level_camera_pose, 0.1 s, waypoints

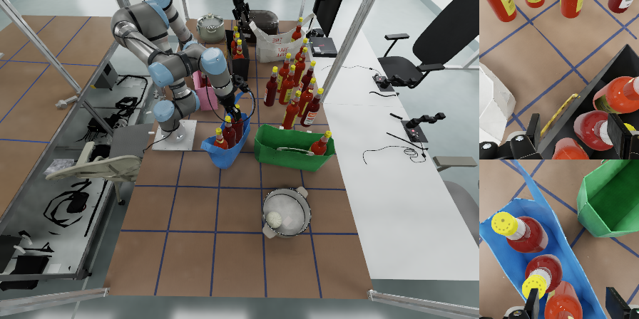R -26 666 626, 18 98 12, 58 0 -81, 66. L 43 668 1501, 36 88 -31, -66 0 -75, 65. Camera 1007, 1 86 50, 100 -1 0
R493666406518598512558500419066 L511667625536588469434500425065

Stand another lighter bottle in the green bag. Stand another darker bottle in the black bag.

R493666407518598512558500419066 L522665616536588469434501425066
